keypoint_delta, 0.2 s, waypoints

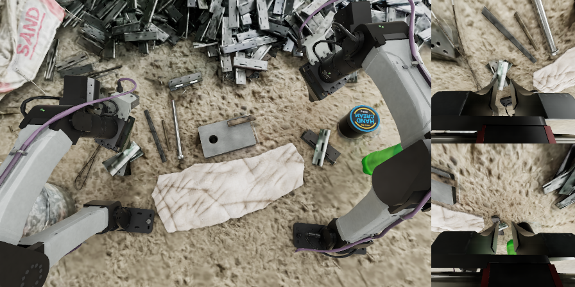R 267 585 317, -16 96 23, 82 0 57, 31. L -298 618 189, 15 96 25, 89 -2 -46, 31. Camera 716, -4 96 28, 100 4 0

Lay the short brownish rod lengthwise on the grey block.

R499500500505501502497500497 L602499549458505519457504459
